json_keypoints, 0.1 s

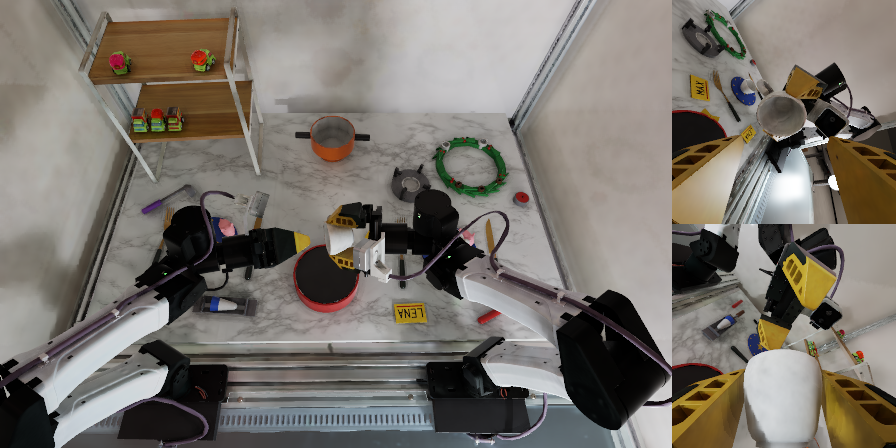R 220 -13 236, 9 99 -12, 56 5 83, 61. L 204 46 249, 23 -97 -11, -44 -21 87, 76. Camera -109 -6 850, 50 -1 -86, -1 -100 1
{"right": {"points": [208.4, -131.2, 250.6, 196.8, -14.6, 202.4, 242.3, -10.6, 269.7]}, "left": {"points": [176.4, 162.5, 262.1, 182.6, 36.6, 290.7, 225.1, 56.4, 206.7]}}

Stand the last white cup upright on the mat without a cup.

{"right": {"points": [210.2, -128.9, 259.7, 201.9, -10.4, 218.6, 240.1, -9.1, 283.5]}, "left": {"points": [177.2, 161.3, 265.0, 182.0, 35.9, 296.8, 228.0, 54.2, 213.0]}}
